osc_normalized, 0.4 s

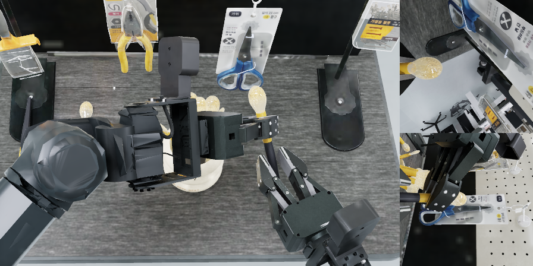R 473 -86 187, 89 46 -5, 46 -89 -5, 25. L 516 -67 220, 43 -77 -48, -40 -64 66, 13. Camera 153 29 875, 47 -1 -88, 3 -100 3

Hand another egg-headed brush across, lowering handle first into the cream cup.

[-0.096, -0.070, 0.087, -0.013, 0.036, 0.016, 0.30, -0.004, 0.037, 0.031, 0.061, -0.072, 0.041, 1.00]
